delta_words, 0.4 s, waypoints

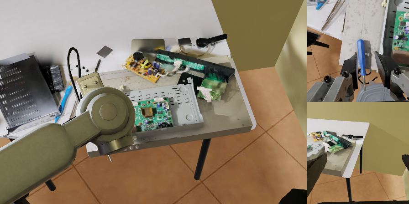R 376 660 363, -37 27 89, 92 0 38, 100. L -119 794 417, -14 92 36, 93 -1 38, 24. Camera 887, 0 85 53, 100 0 0

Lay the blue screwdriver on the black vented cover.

L left 4 up 2 away 2 tipleft 1 close 1
